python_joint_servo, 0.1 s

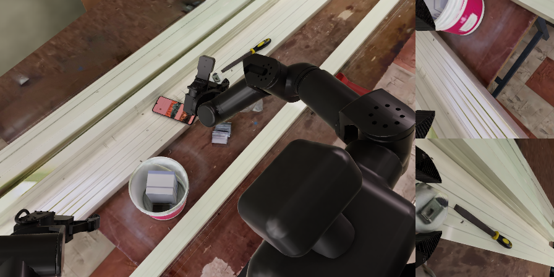R joints -70 -25 124 -61 -145 -50 -72, 544 -426 91, 24 -77 -59, -95 -31 2, 70. L joints -84 63 -85 -105 -116 -60 21, 489 245 231, 25 -34 -91, 79 61 0, 105. Camera 86 177 1140, 28 -33 -90, -77 -64 0
right.servo_j([-1.225, -0.439, 2.159, -1.067, -2.528, -0.880, -1.249])
right.gripper.move(0.070)
left.servo_j([-1.459, 1.098, -1.490, -1.840, -2.020, -1.042, 0.365])
left.gripper.move(0.105)

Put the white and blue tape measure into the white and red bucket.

right.servo_j([-1.424, -0.623, 2.151, -1.420, -2.513, -0.839, -1.340])
right.gripper.move(0.050)
